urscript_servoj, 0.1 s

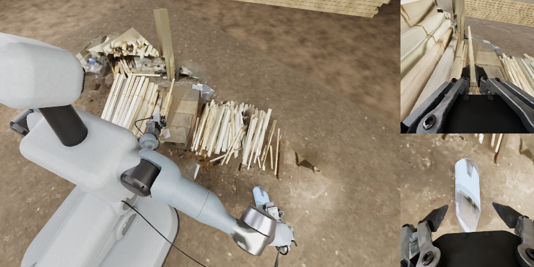R joints -67 11 -34 52 59 26 -23, 222 -699 107, 47 7 -88, 50 -84 21, 101. L joints 63 -77 16 -89 -33 -4 -60, 495 103 209, 87 24 -42, 32 -94 11, 12. Camera -112 -439 1290, 46 21 -86, 41 -91 0
servoj([-1.1775, 0.1992, -0.5891, 0.9033, 1.0241, 0.4483, -0.3987]) # right
rq_move(2) # right
servoj([1.1050, -1.3391, 0.2767, -1.5613, -0.5760, -0.0739, -1.0387]) # left
rq_move(226) # left

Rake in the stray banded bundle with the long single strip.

rq_move(1) # right
servoj([1.0878, -1.3451, 0.3614, -1.4506, -0.5499, -0.1494, -1.0585]) # left
rq_move(255) # left
